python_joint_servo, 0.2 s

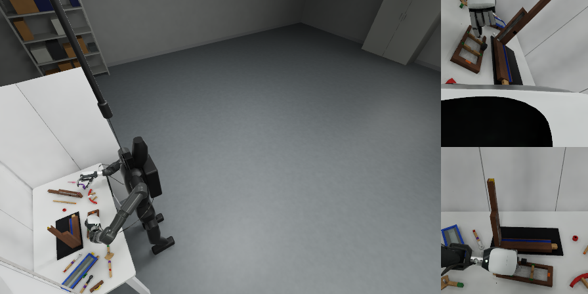R joints 9 -44 20 -26 -19 15 -29, 404 -262 165, 54 80 -27, 67 -21 71, 45, tips -61 119 175, -55 187 167, -41 122 106, -58 127 97, -85 124 93. L joints -66 41 -112 10 68 8 39, 439 64 35, 58 -24 -78, -30 -95 7, 19, tips -6 132 184, -6 172 179, 5 124 115, 24 130 113, 45 130 116. Camera -29 1224 1692, -37 -59 -72, -84 53 0
right.servo_j([0.153, -0.773, 0.342, -0.450, -0.332, 0.255, -0.504])
right.gripper.move(0.045)
right.move_thumb(-0.061, 0.119, 0.175)
right.move_index(-0.055, 0.187, 0.167)
right.move_middle(-0.041, 0.122, 0.106)
right.move_ring(-0.058, 0.127, 0.097)
right.move_little(-0.085, 0.124, 0.093)
left.servo_j([-1.158, 0.714, -1.948, 0.181, 1.180, 0.139, 0.679])
left.gripper.move(0.019)
left.move_thumb(-0.006, 0.132, 0.184)
left.move_index(-0.006, 0.172, 0.179)
left.move_middle(0.005, 0.124, 0.115)
left.move_ring(0.024, 0.130, 0.113)
left.move_little(0.045, 0.130, 0.116)

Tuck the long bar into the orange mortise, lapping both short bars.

right.servo_j([0.124, -0.779, 0.363, -0.416, -0.358, 0.229, -0.489])
right.gripper.move(0.050)
right.move_thumb(-0.061, 0.120, 0.175)
left.servo_j([-1.151, 0.737, -1.941, 0.136, 1.156, 0.153, 0.677])
left.gripper.move(0.028)
left.move_index(-0.006, 0.171, 0.179)
